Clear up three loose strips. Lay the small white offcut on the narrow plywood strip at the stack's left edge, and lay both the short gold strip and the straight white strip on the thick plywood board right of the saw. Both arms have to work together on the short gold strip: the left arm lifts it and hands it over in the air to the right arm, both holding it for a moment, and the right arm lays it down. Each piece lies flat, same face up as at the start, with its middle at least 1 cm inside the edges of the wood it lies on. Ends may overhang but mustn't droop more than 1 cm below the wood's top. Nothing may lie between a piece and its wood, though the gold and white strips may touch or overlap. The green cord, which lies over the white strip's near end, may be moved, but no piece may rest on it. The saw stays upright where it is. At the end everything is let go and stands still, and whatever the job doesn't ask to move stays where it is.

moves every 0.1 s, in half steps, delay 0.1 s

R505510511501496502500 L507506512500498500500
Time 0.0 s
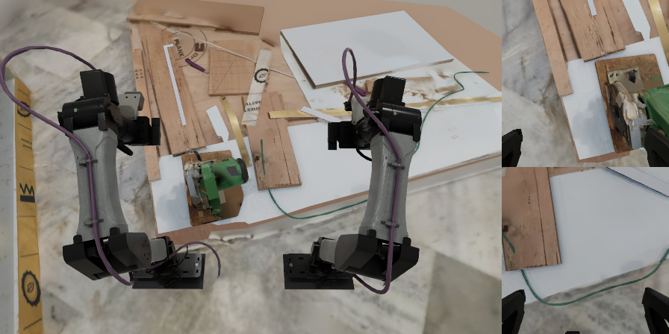C561 R570654354501589546600501496090 L432648358499588547600501500090

R509518523503492501500 L514512527500496500500
R520540547504482502500 L530528552498492501500
R528558568508476505500 L539540575497486499500
R537572590510466505495 L547544595500482500500
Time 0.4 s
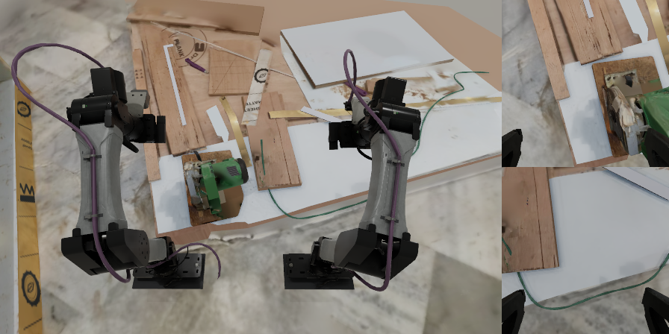C561 R572657358500588547600501499090 L436651363500589546600501499090

R538578606516458507495 L547540610503476501500
R539566617524454504495 L547538614506472501500
R539558620527454502500 L547532617508472502500
R533552611527454502500 L543528615510472501500
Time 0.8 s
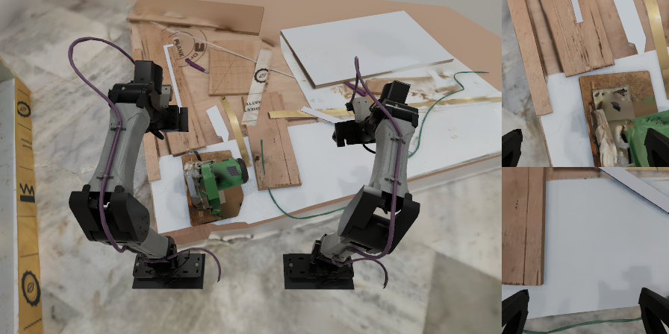C561 R580672372490587548599504514084 L445661378497591541600501505090

R532550605525456503500 L541530611510472501500
R531542599525458503500 L541540604508474502500
R531534596525462503500 L542548599507476500500
R527532589524464504494 L542554594506476501495
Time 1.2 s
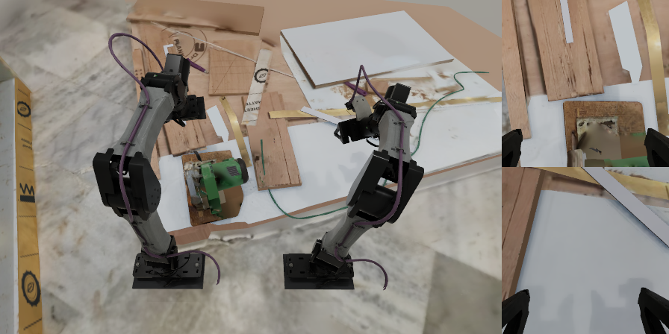C561 R587684387479584550594505532083 L453670395492591541599502515090

R526534583522464505494 L539556593507478500495
R524538577518466506495 L539560589507478503494
R523540571516468507500 L537566583506480501500
R521538565514468508500 L535568579506482501495
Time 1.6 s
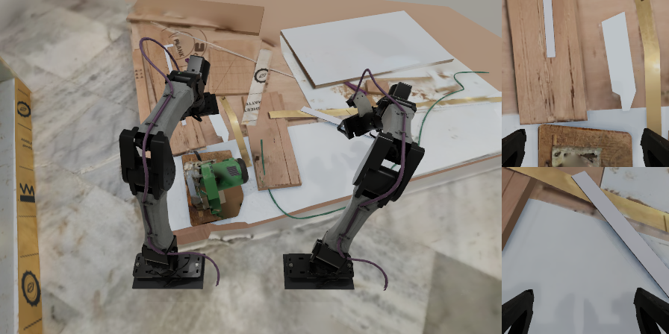C561 R592692400470580553588502547076 L461683408488591539597503523083

R518538559512470509500 L533570576506482501500
R514536550510472508500 L533568572504484502494
R509538541506474510500 L532568567504484502500
R505536530505476511500 L529562558502486503500
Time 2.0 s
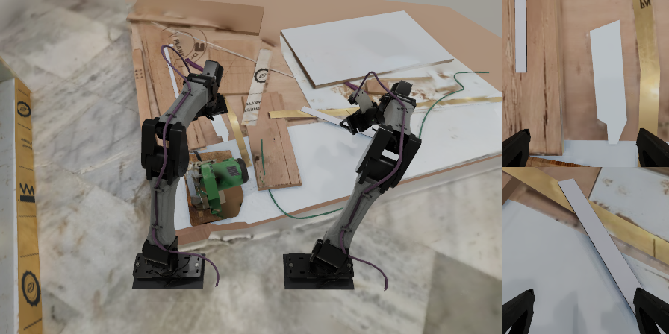C561 R597699411465577554583499556076 L466694418486591538596503529078

R504534526503478512500 L523558549502486503500
R497536511498482513500 L516548533500488504500
R495534503495486515500 L508542516496490505500
R488526491492490514500 L502526503496494505500
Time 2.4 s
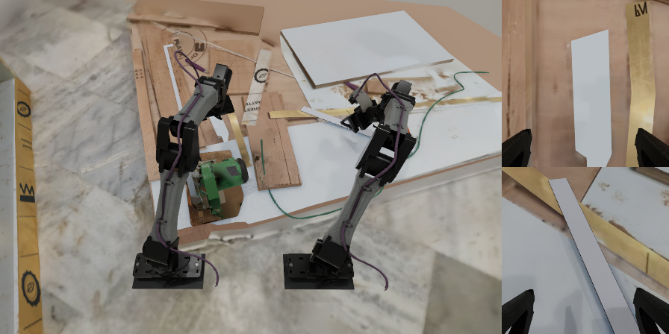C561 R600704419459574553577496564076 L470705427485591539594502533076

R488516489494494513500 L499514498496496505500
R489508486496496512500 L497506495497496507500
R488504489496496512500 L497504495497496507500
R490504487496496512500 L497504495497498507500
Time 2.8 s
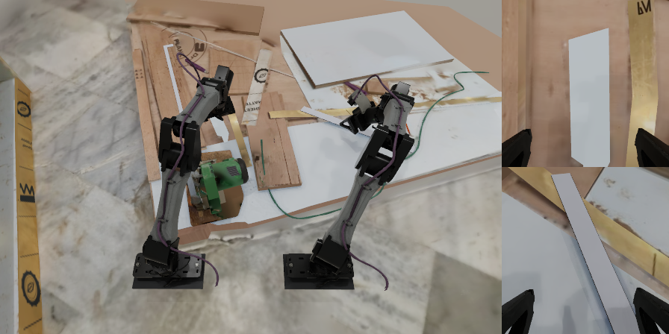C561 R600707419457574551575498567076 L471708428484591538594502535076

R491504489496498512500 L499506494496498505500
R492506491496498509500 L499510494496498505500
R494508494497500507500 L499508494
R496506498 L498506497
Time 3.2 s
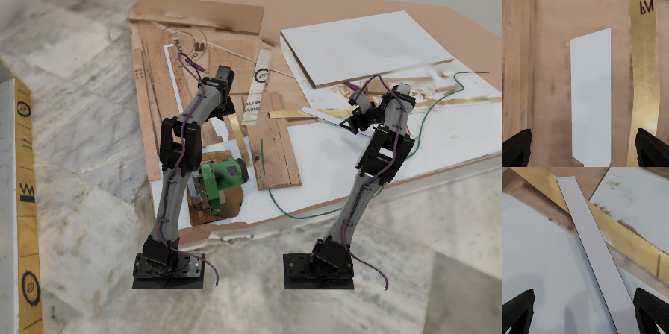C561 R599706418454573550574500567076 L471708428482591537593504536076

hold
hold
hold
hold
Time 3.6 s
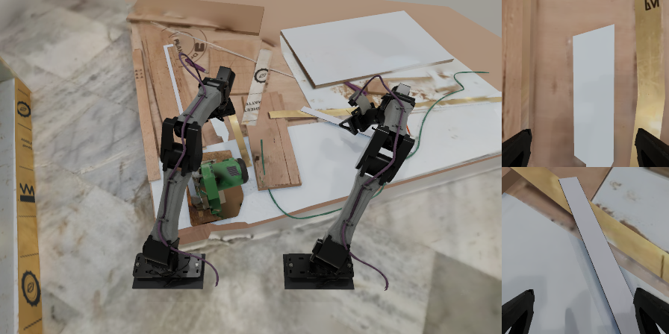C561 R599707418453573550574502567076 L471708427481591536593505536076

hold
R504516507 L502510503
R508530514497502499500 L503522505503500501500
R516554526496504498495 L505540509506500501500
R519566535497506495495 L507554512508500502500
R515548528499506494500 L507546507506500501500
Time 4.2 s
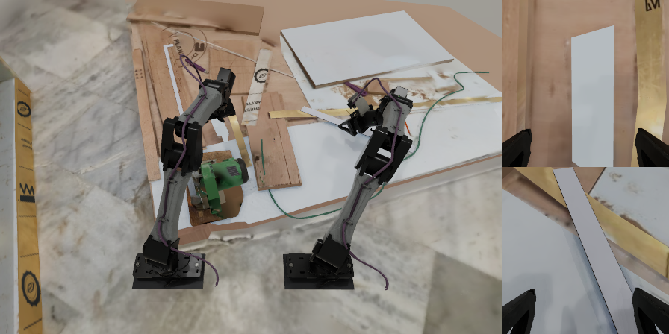C561 R600713420452573549574504567073 L471711428480591537593505536076

R517542527499508494500 L507540512507500500500
R520536532499508491500 L508538514508500502500
R520532532501508490500 L505540511507500500500
R518534524499506491500 L504542507
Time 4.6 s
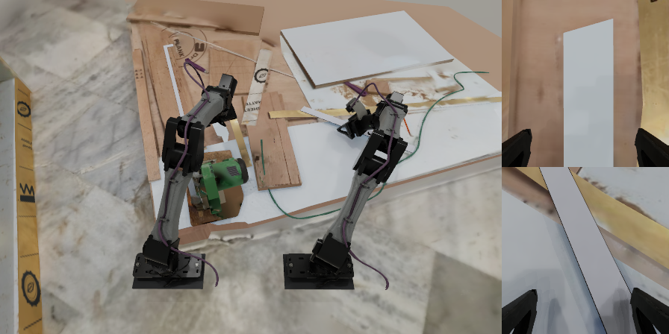C561 R601721422453574548575505565071 L472716429480590539593505536076

R508530514499504494500 L502538503
R507522515500502493500 L502532503
R505520511500502493500 L501528502
R504520510500502493500 L500528500
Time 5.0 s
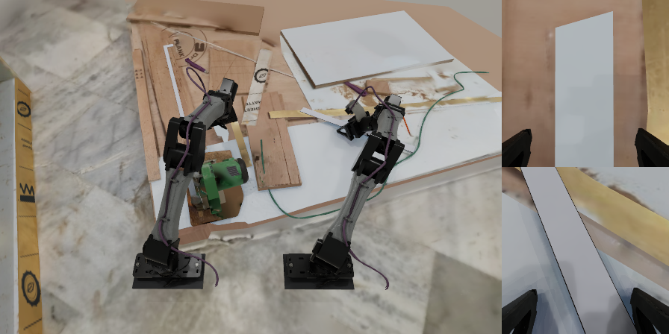C561 R603726424454574549576504564071 L472721430480589541593504536076

R503518508499502494494 L501524497501500502494
R501518506497502495494 L500520496499500503494
R499518503498502497488 L500518496498500501488
R498518501495502496488 L501516497498500501488
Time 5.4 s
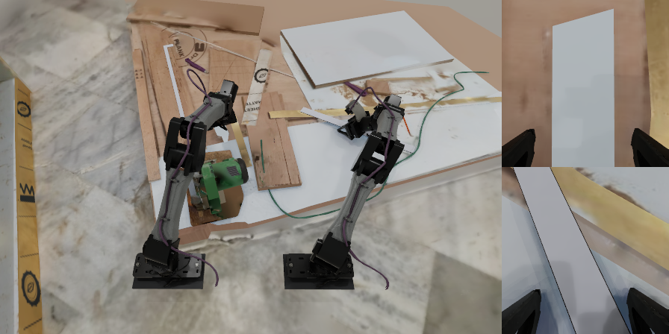C561 R604726425455574551576502564064 L472722430479589541593505537068

R497518499495502496488 L501514497500500500488
R496518498493502497488 L501512497500500500490
R496518498494502499488 L501510497500500500488
R495520496494502499488 L498508497498500501492
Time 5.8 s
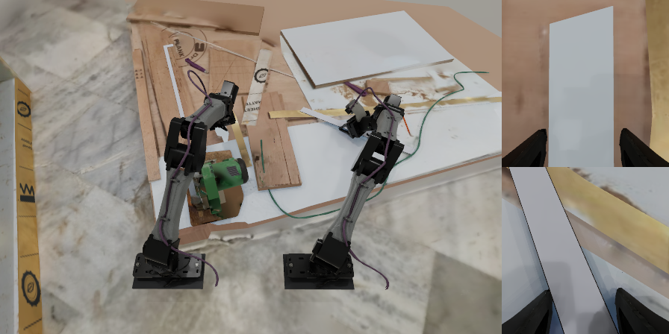C561 R604726426456574551577501564045 L473723431480589542593504537051

R497518495494502499488 L496510493497500502492
R499520494493502497488 L496510493497500502493
R500518493492502495488 L496510493497500502494
R500520493492500495488 L496510493496500500494
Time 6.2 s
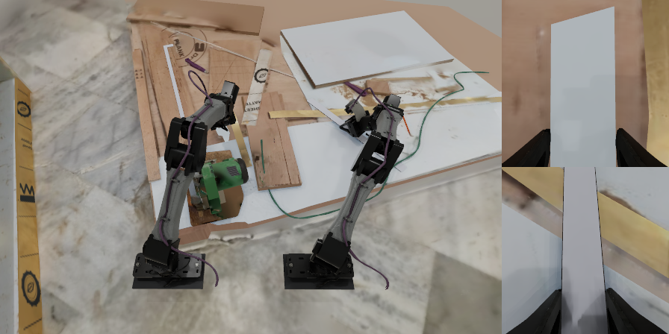C561 R604726426455572552577501564032 L473723431480588542593504537047

R502488496500500496488 L497476499500500500504
R504458500504500495494 L499440506503500498500
R503458498505500497494 L500430504
R503460498504500500494 L501424506
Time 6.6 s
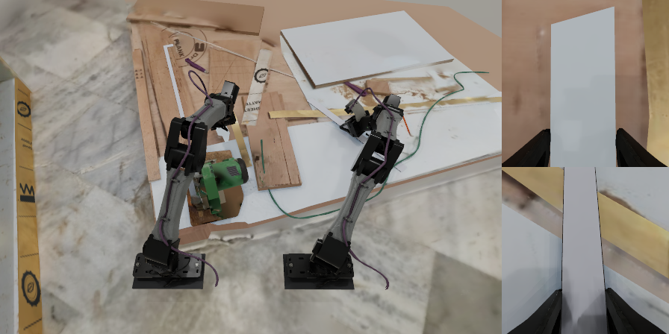C561 R604726426456573553577501564031 L473723430479589541593505536047

R503462498504500500504 L504420510505502497500
R503462498 L504418514510502496500
R502462496504500502500 L506414517511502495500
R502462496 L506422517511500495500
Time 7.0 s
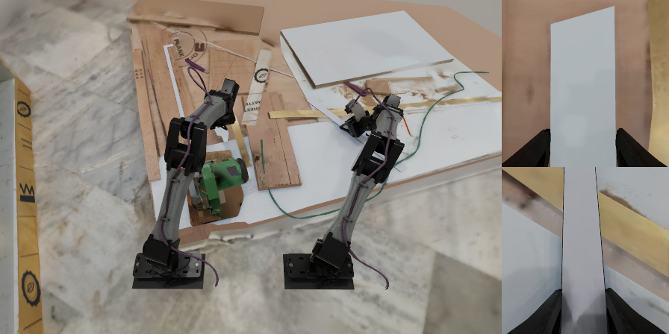C561 R603726426456573552577501564031 L472721429478590538593508536047

R502462496505500504500 L507416515511500495500
R501462497506500506500 L507416515510500496500
R501462497506500506500 L504424514510502496500
R500462500505500504500 L503428517511500495500
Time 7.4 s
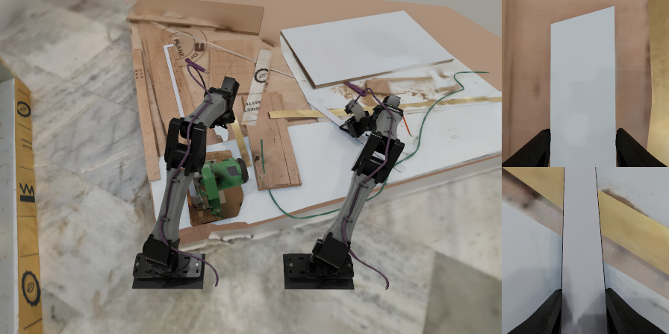C561 R603726426455573552577502564031 L472718428478590536593509536047

R500462500505500504500 L504440514511500495500
R501462502505500504500 L505440516511500495500
R502464503507500503500 L506438517513502494500
R505464509510500501500 L505438520513502494500
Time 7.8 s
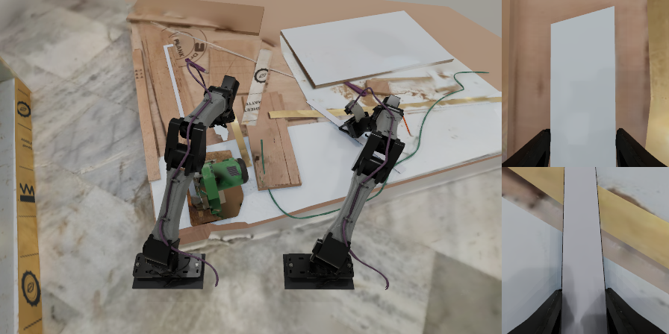C561 R602726424454573551577505564031 L472718428477591535593509536047

R507466512511500498500 L507440519513502494500
R506476510509500499500 L508444516513502494500
R504488507 L506458510510502496500
R503500505 L506478506
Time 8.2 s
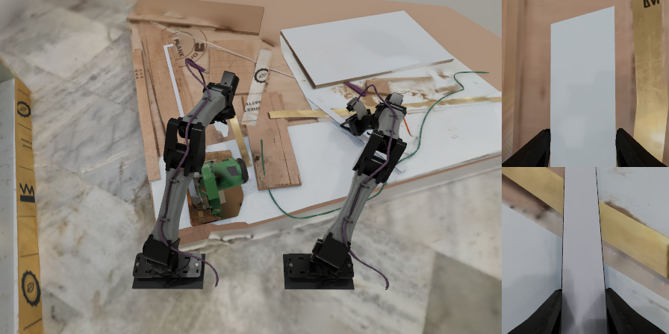C561 R602722425453571552577504564031 L472712429479589540593506536047

R503502505 L504502502
R503504505 L500514500
R503504505 L500516500
R502504503 L502516499
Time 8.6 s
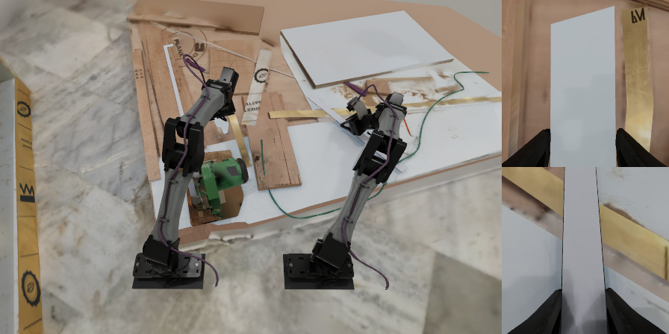C561 R602721425453571553577504564031 L473708430480589542593504536047

R502504503 L502516499
R501504502 L500516500
R501504502 L499514498
R500508500 L499514498
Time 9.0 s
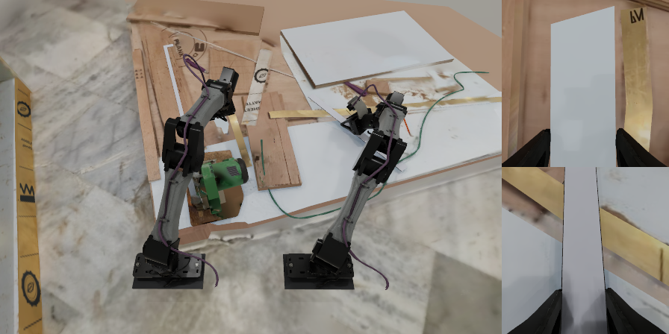C561 R603721426453570554577503564031 L473708430480588542593504536047

R499508498 L499514498
R499510498 L499514498
R498512497 L499514498
R498510497 L499514498
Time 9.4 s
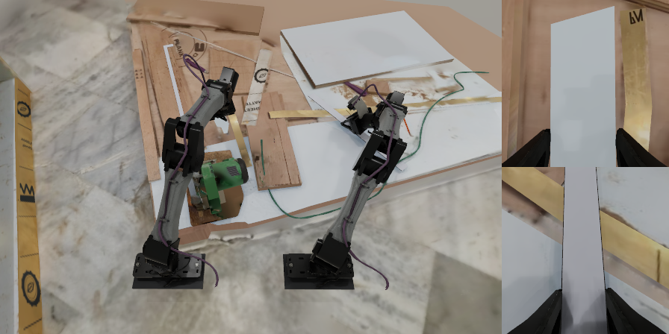C561 R603720426454570554577502564031 L473708430480588542593504536047

R498510497 L499512498
R498510497 L499506498
R498510497
R498510497
